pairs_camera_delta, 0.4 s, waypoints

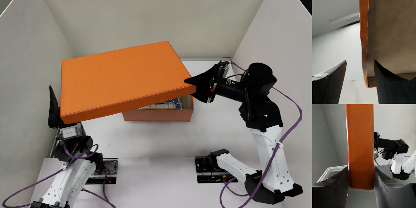R 104 -63 542, -90 -33 27, 0 63 78, 37. L -300 -45 528, 3 -74 -67, 94 -21 27, 47. Camera 933, 0 -51 -86

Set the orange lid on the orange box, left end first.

R: position x=+0 y=+1 z=-2 rotation rx=+0.5 ry=-0.5 rz=-0.5 grip=-37 | L: position x=+4 y=+31 z=+42 rotation rx=-2.2 ry=-0.6 rz=+1.5 grip=-23
